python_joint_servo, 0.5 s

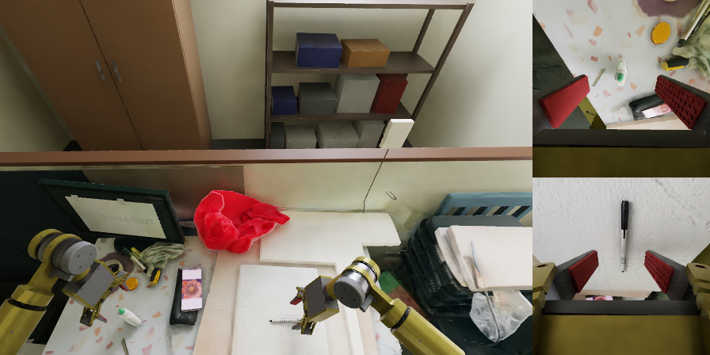R joints -93 95 -136 92 11 -80 -48, 319 -99 98, -2 37 -93, -100 -4 0, 65. L joints -84 -82 106 -115 -6 107 -91, 318 452 155, -2 0 -100, 95 -30 -2, 83. Torso joints 375. Base. Camera 67 4 983, 70 0 -72, 2 -100 2
right.servo_j([-1.615, 1.662, -2.374, 1.614, 0.187, -1.388, -0.833])
right.gripper.move(0.065)
left.servo_j([-1.458, -1.434, 1.850, -2.006, -0.108, 1.875, -1.592])
left.gripper.move(0.083)
torso.move(0.375)
base.move(0.000, 0.000, 0.000)

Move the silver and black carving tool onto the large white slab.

right.servo_j([-1.607, 1.668, -2.428, 1.538, 0.180, -1.307, -0.797])
right.gripper.move(0.047)
